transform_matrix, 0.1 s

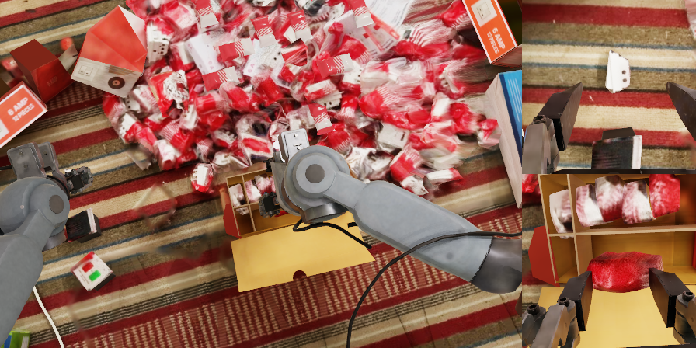R 376 -59 101, 9 13 -99, -7 -99 -14, 46. L 546 302 112, 41 1 -91, 3 -100 1, 70. Camera 139 50 1328, 24 -8 -97, -30 -95 0
right matrix: 0.993 -0.072 0.094 0.376 -0.084 -0.988 0.132 -0.059 0.083 -0.139 -0.987 0.101; gripper: 0.046
left matrix: 0.911 0.035 0.410 0.546 0.034 -0.999 0.008 0.302 0.410 0.006 -0.912 0.112; gripper: 0.070

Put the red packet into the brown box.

right matrix: 0.993 -0.072 0.092 0.375 -0.084 -0.988 0.131 -0.058 0.081 -0.138 -0.987 0.098; gripper: 0.000
left matrix: 0.912 0.036 0.409 0.546 0.036 -0.999 0.009 0.302 0.409 0.007 -0.913 0.112
